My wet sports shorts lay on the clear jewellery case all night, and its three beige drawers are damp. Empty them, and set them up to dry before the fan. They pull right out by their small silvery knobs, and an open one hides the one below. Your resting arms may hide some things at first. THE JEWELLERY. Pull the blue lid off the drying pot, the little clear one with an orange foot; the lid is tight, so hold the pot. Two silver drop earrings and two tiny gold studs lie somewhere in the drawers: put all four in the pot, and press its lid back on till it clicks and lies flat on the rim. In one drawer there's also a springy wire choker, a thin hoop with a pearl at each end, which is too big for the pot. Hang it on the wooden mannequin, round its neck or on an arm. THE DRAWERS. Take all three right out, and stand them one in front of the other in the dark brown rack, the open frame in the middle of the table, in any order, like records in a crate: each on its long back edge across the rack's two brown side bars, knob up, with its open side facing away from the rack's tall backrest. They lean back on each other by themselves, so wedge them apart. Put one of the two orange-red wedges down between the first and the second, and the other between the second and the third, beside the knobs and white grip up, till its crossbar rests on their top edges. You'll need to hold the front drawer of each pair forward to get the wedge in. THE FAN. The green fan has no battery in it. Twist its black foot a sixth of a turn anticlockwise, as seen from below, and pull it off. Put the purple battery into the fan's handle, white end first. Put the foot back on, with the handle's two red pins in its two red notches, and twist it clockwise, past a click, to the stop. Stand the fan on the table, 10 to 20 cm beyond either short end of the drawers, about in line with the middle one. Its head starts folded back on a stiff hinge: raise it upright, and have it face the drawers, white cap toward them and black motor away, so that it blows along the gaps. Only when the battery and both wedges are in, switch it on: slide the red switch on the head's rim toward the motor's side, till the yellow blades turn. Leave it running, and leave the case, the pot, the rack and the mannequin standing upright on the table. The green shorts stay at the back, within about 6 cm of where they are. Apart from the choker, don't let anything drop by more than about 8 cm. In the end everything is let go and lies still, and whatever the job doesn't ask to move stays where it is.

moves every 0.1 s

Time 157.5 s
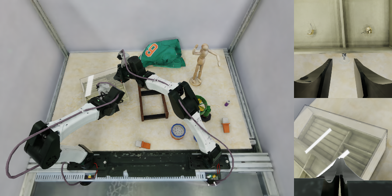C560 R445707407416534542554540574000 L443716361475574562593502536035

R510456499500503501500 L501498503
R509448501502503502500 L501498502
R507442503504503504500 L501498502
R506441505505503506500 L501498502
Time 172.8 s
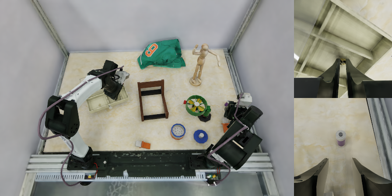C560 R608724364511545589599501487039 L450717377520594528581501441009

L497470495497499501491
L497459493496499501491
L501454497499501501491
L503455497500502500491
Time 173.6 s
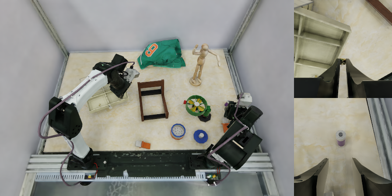C560 R608724364511544589599501487039 L464704370522595520566501425009

L560497469499532504491
L561497470499531502491
L562497471498530499491
L564497470496530497491
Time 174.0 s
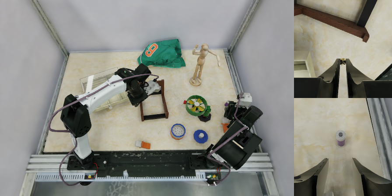C560 R608724364511544589599501487039 L484708359524597509538499407009

L564497469497529496491
L564497469497528495491
L563497468500526494491
L564496469502524492491
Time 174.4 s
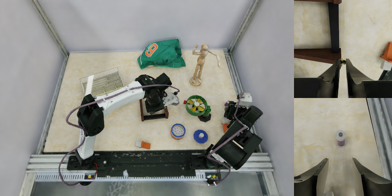C560 R608724364511544589599501487039 L505711348527596499510496401009

L564496468503522491491
L566496468503520491491
L566498470503517492491
L564501470503514494491
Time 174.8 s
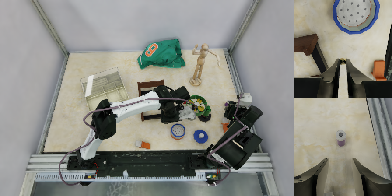C560 R608724364511544589599501487039 L524715336529595494488497401009

L554501476503511495491
L543499481502508496491
L523493492501504497491
L509488501
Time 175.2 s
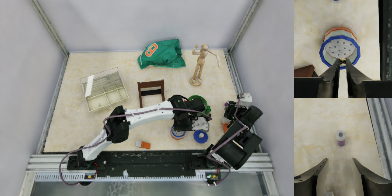C560 R608724364511544589599501487039 L537719328531595492479499402009

L501485505
L500484505
L501484506
L501485506
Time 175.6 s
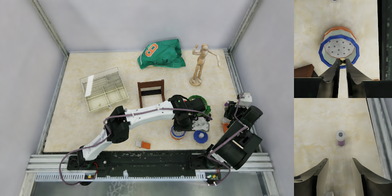C560 R608724364511544589599501487039 L537718328531595492478499402009

L502486505
L500491504
L499494503
L499497502
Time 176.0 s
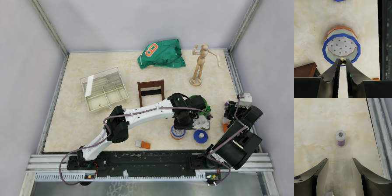C560 R608724364511544589599501487039 L538716329532594492479499402009

L499497501
L501497500
L501497499
L501497500
L501497500
L501497499
L501497499
L501498499
L501498499
L501498499
L501498500
L501498500
L501498500
L501498500
L501498500
L501504505
L502511510
L502511510
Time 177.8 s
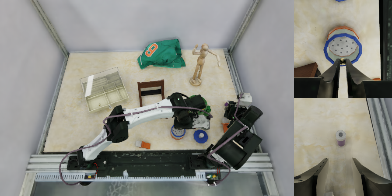C560 R608724364511544589599501487039 L538716330533594493479500402009

L503517510501499500491
L503521508501500500491
L504524505
L501524503
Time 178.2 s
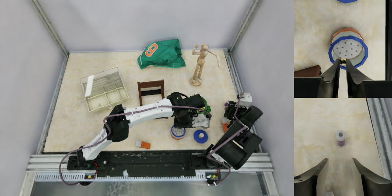C560 R608724364511544589599501487039 L539718332535593493479501402009

L500522503
L498523502500500503491
L497520502
L498518502
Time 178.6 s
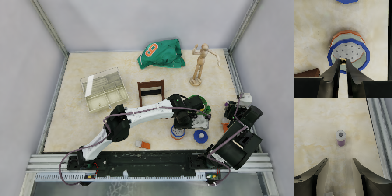C560 R608724364511544589599501487039 L539722332534594493479501402009

L497519502
L497515502
L499510503
L499508503
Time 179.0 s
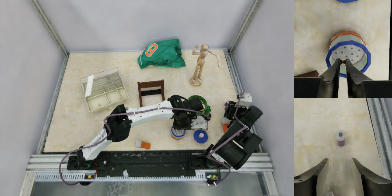C560 R608724364511544589599501487039 L539724332534594493479500402009

L498509502
L498509502500499502514
L498508502500499502508
L498506502500499502507
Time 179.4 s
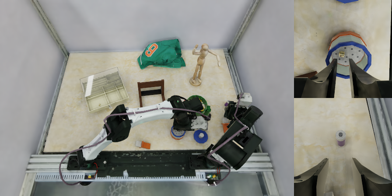C560 R608724364511544589599501487039 L538724332534594493479500402018

L498506502
L499506501
L499506501
L499506500
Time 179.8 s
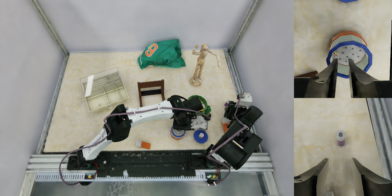C560 R608724364511544589599501487039 L538724332534594493479500402017

L499506500
L499505500
L499505500
L500503500
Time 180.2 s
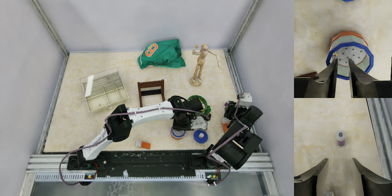C560 R608724364511544589599501487039 L538726332532594493479500402017

hold
L500498500
L500497500
L500497500
L500497500
L500497500
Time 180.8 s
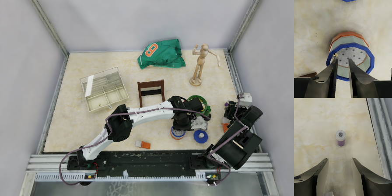C560 R608724364511544589599501487039 L538726332532594493479500402017

L500498499
hold
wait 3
L500493500
L500486500
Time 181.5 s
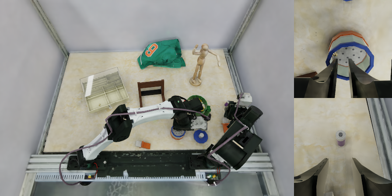C560 R608724364511544589599501487039 L538725332532594493479500402017

L498482499499500500500
L495481498499500502500
L493477497498500503500
L493472497498500503500
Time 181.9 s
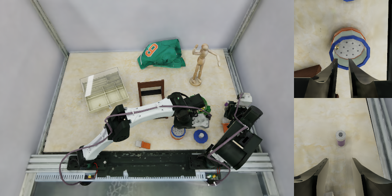C560 R608724364511544589599501487039 L539717333534594494479501402017

L489473501499495504500
L482480504499491505500
L457492512498477512500
L437496521498466515500
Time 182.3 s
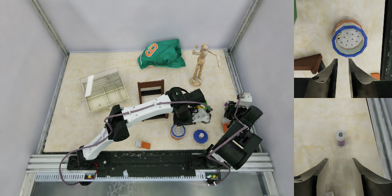C560 R608724364511544589599501487039 L534712334530595496490499401017

L420490527499459516500
L416478529501458514500
L420471528504459510500
L423474525504460508500
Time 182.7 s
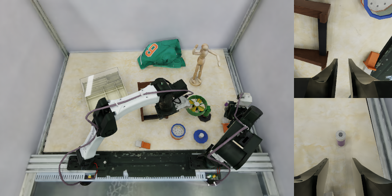C560 R608724364511544589599501487039 L510708344515599505530500405017

L421481522504460508504
L421485521504459507500
L420487522505458505505
L421487522506458503500
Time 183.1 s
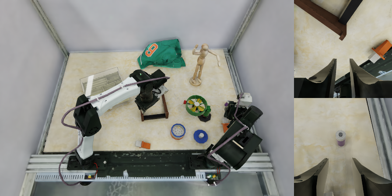C560 R608724364511544589599501487039 L487704351506599511566505425021

L422488523507457501500
L423488524509457500500
L425490525510456498500
L427491526512456497500
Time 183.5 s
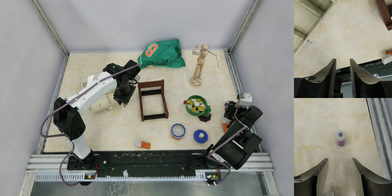C560 R608724364511544589599501487039 L462700359499598517592508462022

L431496527513455496500
L435501528514455495500
L439511524514457495500
L441518521514458494500
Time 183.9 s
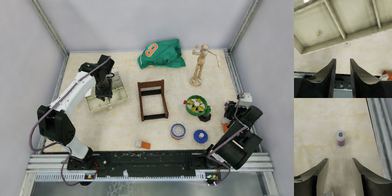C560 R608724364511544589599501487039 L440700366493597525600505508022

L449521513511466496500
L457520508509472498500
L476513507508484499500
L489507506506492500500
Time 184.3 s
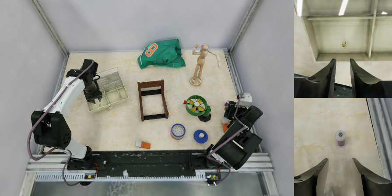C560 R608724364511544589599501487039 L427706367488596526593501536022

L497502506506497501500
L498500505505499501500
L498500503504499501500
L497501501503499501500
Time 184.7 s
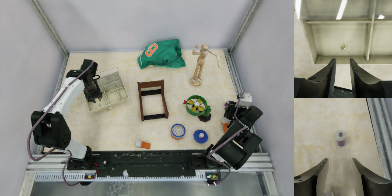C560 R608724364511544589599501487039 L427706368489595529593500537022

L498500500
hold
hold
hold
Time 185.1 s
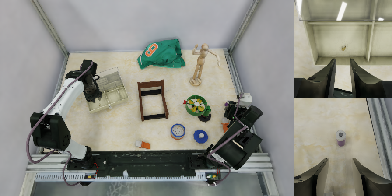C560 R608724364511544589599501487039 L426706368488594531593500538022

hold
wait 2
L501510499
L501517499
L501518499
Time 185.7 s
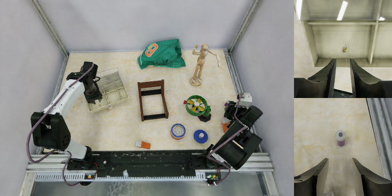C560 R608724364511544589599501487039 L426710367487595529592501538022

L502515503
L503512507503501500500
L503512507503501500500
L503512505
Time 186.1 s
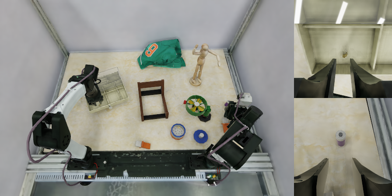C560 R608724364511544589599501487039 L426714367487594530592500538022

L503510504
L503509503
L502510501
L502510500499500500500
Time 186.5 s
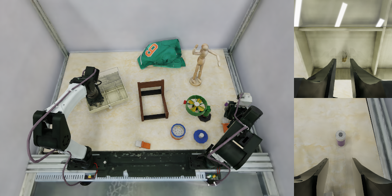C560 R608724364511544589599501487039 L426716367487594531592500538022

L502507500
L502504501
L502504501
L502504501
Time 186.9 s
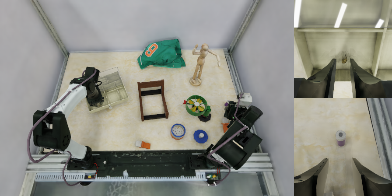C560 R608724364511544589599501487039 L426717368487594532592500538022

L502504500
L502504500
L501504500
L501503500
L500502500
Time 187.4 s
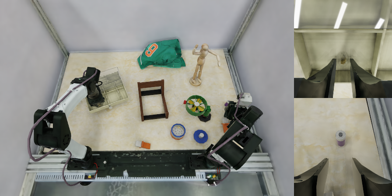C560 R608724364511544589599501487039 L427717368487594531592500538022

hold
hold
L500500500500501500477
L500500500500501500477
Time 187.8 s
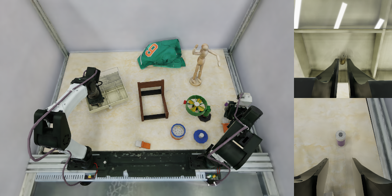C560 R608724364511544589599501487039 L427717368487594531592500538010

L499500499499500500487
L499501499499500500493
L499501499499500500493
L499500499499500500493
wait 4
L500490499
L500479499
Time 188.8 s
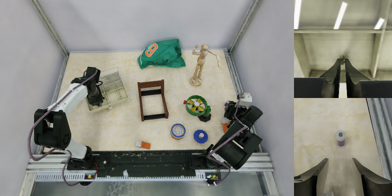C560 R608724364511544589599501487039 L427717368487595530592500538007

L500468495498501500493
L500459493498501500493
L503459492498504501493
L505461491498507501493
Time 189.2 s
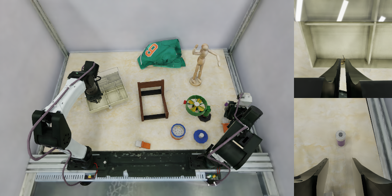C560 R608724364511544589599501487039 L427709368487595529593501538007

L520472486494522502493
L535481483490537504493
L549490479487546503493
L554496477485549502493
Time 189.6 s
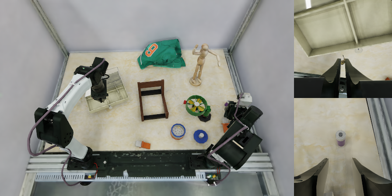C560 R608724364511544589599501487039 L438703365491597524600508505007

L555497476485547500493
L556496476485546499493
L560497477486546497493
L563499476486546496493
